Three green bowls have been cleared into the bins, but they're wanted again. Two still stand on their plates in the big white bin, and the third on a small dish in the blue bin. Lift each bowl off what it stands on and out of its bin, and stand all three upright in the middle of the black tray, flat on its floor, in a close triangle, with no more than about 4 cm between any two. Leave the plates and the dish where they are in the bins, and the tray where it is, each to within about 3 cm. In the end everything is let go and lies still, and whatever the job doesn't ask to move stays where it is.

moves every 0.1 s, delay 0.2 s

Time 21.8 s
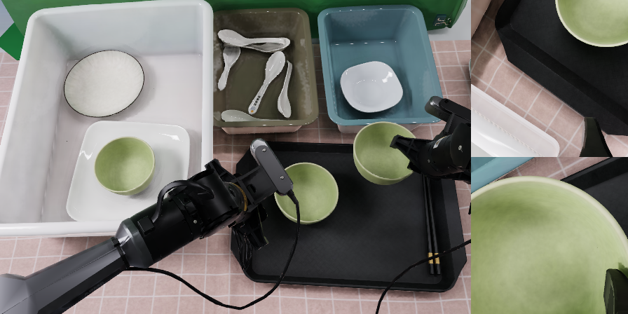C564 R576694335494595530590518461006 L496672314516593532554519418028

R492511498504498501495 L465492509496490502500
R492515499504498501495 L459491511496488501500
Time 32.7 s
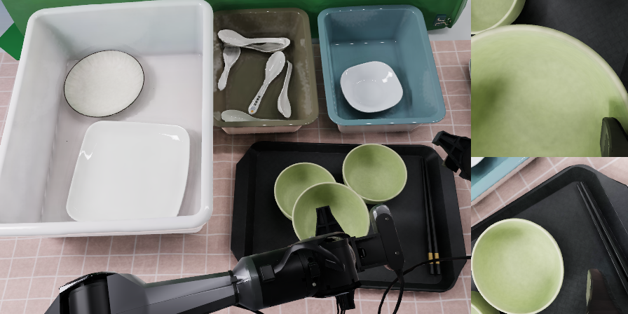C564 R587676329499594534584520449028 L538682292522594526517522404005

L523514495499506500496
L524517497499507500496
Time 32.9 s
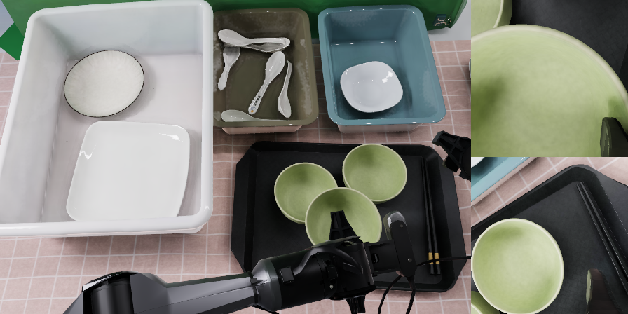C564 R587676329499594534584520449028 L543686291522595524513521403005

L527521498499508500496
L521515498499506500496
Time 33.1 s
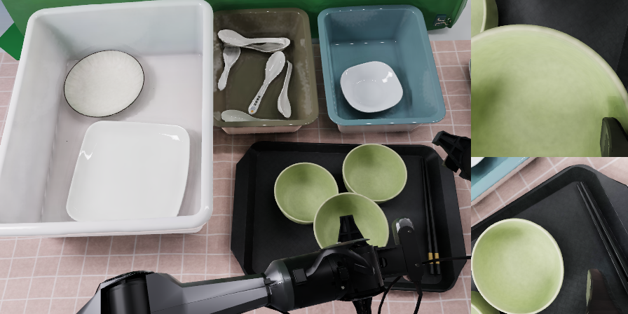C564 R587676329499594534584520449028 L546690291521595523510521403005

L514514499499504499496
L510512499
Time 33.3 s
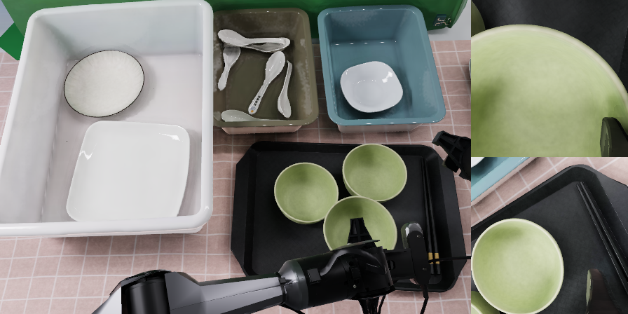C564 R587676329499594534584520449028 L549696290521596521505520402005

L509511500500502498496
L506511500
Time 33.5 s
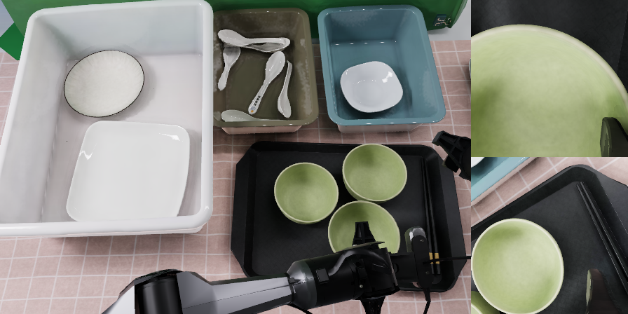C564 R587676329499594534584520449028 L551698290522596520504519402005

L504508500
L502506501
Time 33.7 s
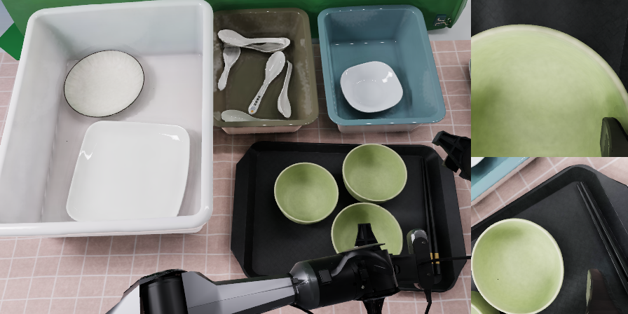C564 R587676329499594534584520449028 L552701290522596519503519402005

L501504501
L501503501
